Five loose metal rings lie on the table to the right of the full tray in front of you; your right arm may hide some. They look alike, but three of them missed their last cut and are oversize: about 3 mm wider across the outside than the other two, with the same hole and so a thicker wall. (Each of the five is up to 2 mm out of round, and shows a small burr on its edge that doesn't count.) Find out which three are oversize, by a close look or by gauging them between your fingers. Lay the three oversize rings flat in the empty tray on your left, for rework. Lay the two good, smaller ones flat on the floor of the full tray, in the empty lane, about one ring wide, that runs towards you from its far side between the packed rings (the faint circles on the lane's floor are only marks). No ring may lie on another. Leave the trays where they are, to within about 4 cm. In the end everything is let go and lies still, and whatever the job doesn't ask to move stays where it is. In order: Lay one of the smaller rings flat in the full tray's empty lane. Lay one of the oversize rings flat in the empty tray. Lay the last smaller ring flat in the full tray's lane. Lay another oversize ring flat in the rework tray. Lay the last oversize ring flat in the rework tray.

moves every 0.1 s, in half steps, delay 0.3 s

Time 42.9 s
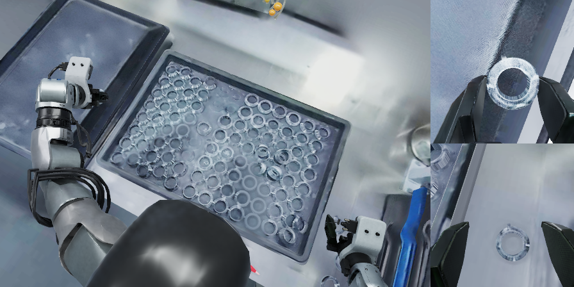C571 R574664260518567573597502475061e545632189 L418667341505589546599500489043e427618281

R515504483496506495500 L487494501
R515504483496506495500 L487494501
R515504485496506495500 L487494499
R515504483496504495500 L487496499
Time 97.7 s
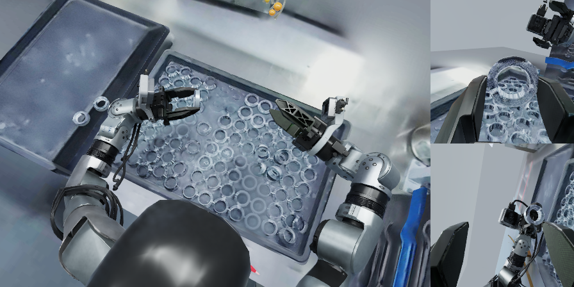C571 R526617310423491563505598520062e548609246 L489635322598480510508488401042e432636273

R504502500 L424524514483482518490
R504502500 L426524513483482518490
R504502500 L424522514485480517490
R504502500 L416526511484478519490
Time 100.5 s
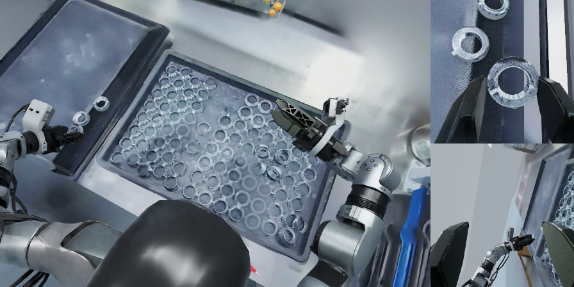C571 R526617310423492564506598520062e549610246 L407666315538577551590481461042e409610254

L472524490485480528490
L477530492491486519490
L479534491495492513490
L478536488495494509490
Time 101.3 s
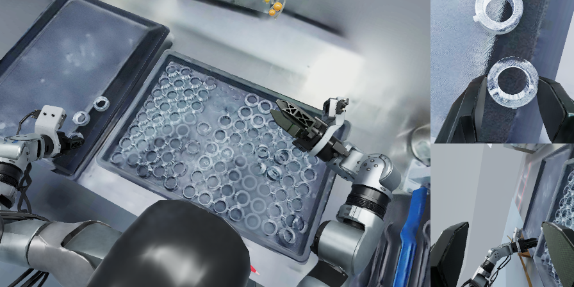C571 R526617310423492564506598520062e549610246 L404675313512589545598498478042e409610255

L475500493499496507516
L477500492499498507500
L477500492499498507500
L477498492499496507500
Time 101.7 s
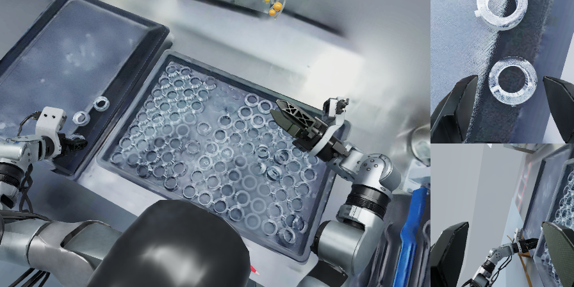C571 R526617310423492564506598520062e549610246 L403676312511589544598498479060e409611255

L477500492496496506500
L479474491496496506500
L479452491498496505500
L482452492e494478485
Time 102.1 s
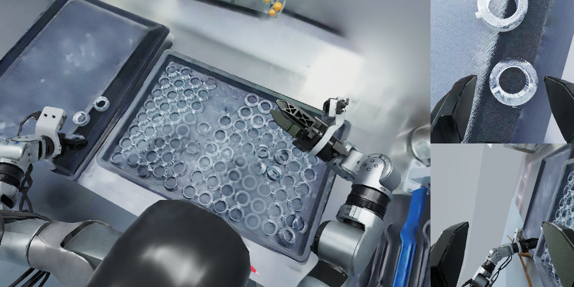C571 R526617310423492564506598520062e549610246 L403676313511589545598499479061e409611255

L489452505
L486456502
L481460497499498507500
L483464501500498506500
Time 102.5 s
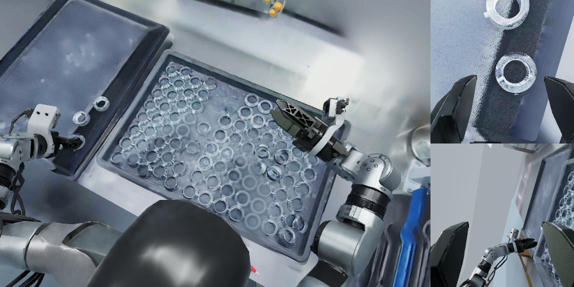C571 R526617310423492564506598520062e549610246 L402670312510589544598499480061e408607254

L485470500
L484474498
L484476498
L483478496
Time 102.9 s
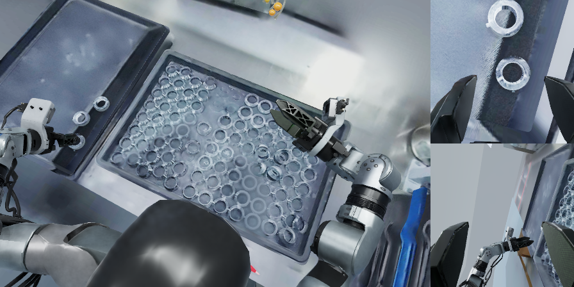C571 R526617310423492564506598520062e549610246 L402664312510589544598500479061e408605253

L484478498
L484482498
L483488496
L483494496
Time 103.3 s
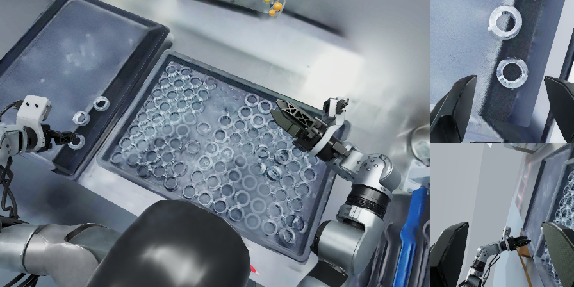C571 R526617310423492564506598520062e549610246 L402661312510589544598500479061e408604253

L483496496
L481496495500496504500
L481496495
L481496495
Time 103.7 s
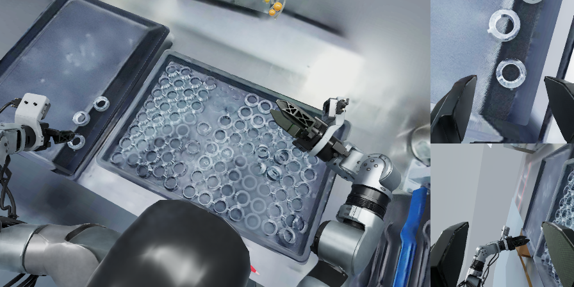C571 R526617310423492564506598520062e549610246 L402659312510589544598500479061e408603253

L481496495500496504500
L481498495498496505500
L481498495498496505500
L481498495498496505500
L480498493498494505500
L481498495500494504500
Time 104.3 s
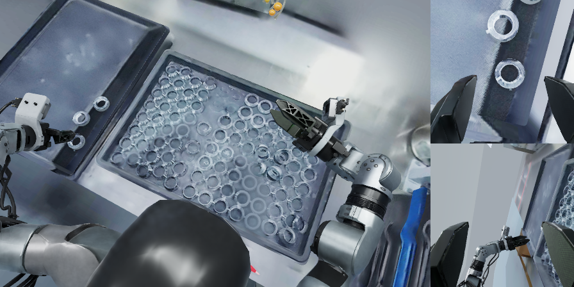C571 R526617310423492564506598520062e549610246 L402659312510589544598499478061e408603253

L481498495500496504500
L482498494500496504500
L481498495500496504500
L480498493498496505500
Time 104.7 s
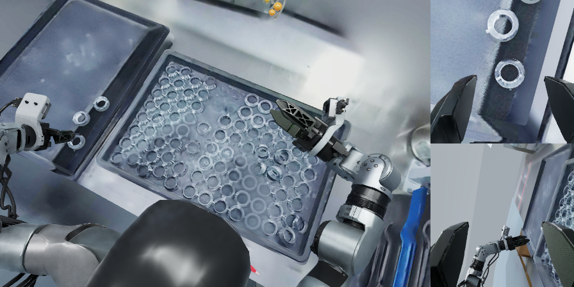C571 R526617310423492564506598520062e549610246 L402659312510589544598499479061e408603253

L480498493498496505500
L482498494498496505500
L481498495498496505500
L481498495498496505500
L481498495498496505500
L480498493500494504500
L482498492500496504500
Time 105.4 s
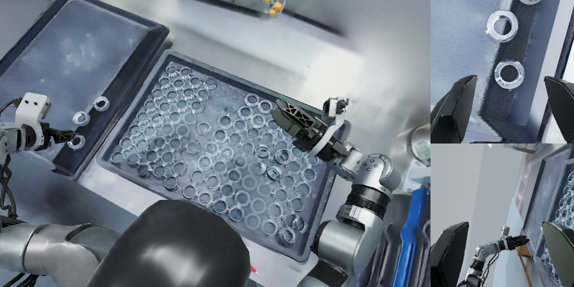C571 R526617310423492564506598520062e549610246 L402659312511589544598499478061e408603253

L482498492498496505500
L481496495498496505500
L481496495500496504500
L481498495500496504500
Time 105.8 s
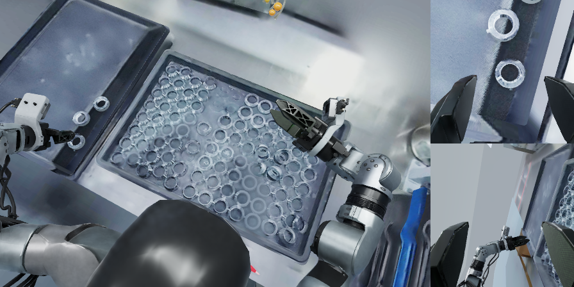C571 R526617310423492564506598520062e549610246 L402659312511589544598499479061e408603253

L481498495500496504500
L481498495498496505500
L481498495498496505500
L481498495499496507500
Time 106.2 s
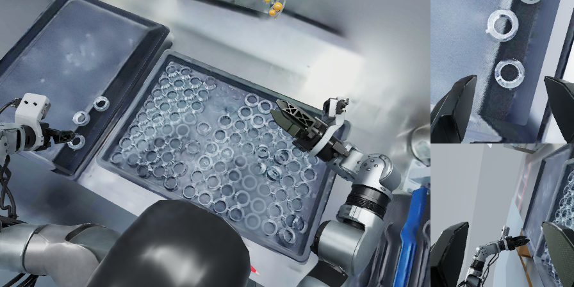C571 R526617310423492564506598520062e549610246 L402659312511589544598499479061e408603253

L480498493498494505500
L482498492498496505500
L481498495500494504500
L481496495500496504500
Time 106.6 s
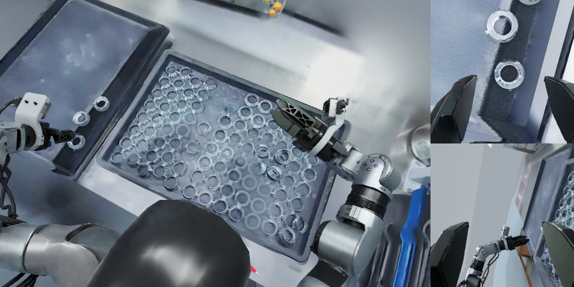C571 R526617310423492564506598520062e549610246 L402659312511589544598499478061e408603253

L481496495500496504500
L481496495500496504500
L481496497500496506500
L481496497500496506500
L481496495500496504500
L481496495500496504500
L479496496500494504500
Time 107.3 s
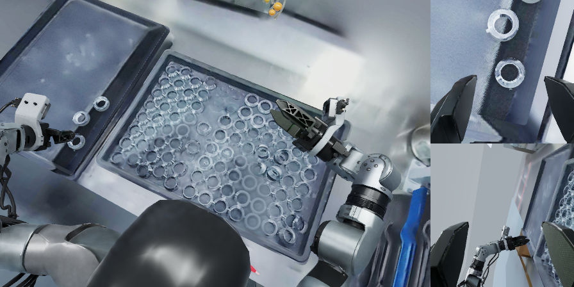C571 R526617310423492564506598520062e549610246 L402659312511589544598499479061e408603253

L481496495500494504500
L481496495500496504500
L481496495500496504500
L481496495500496504500
L481498495500496504500
L481498495500496504500
L481498495498496505500
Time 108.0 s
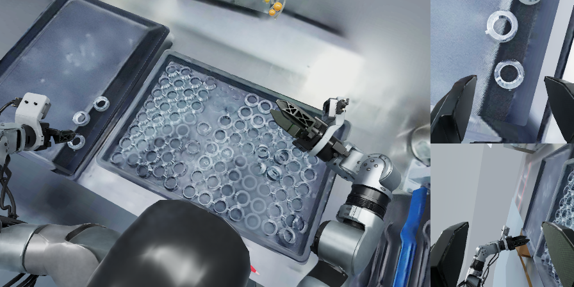C571 R526617310423492564506598520062e549610246 L402659312511589544598499478061e408603253

done
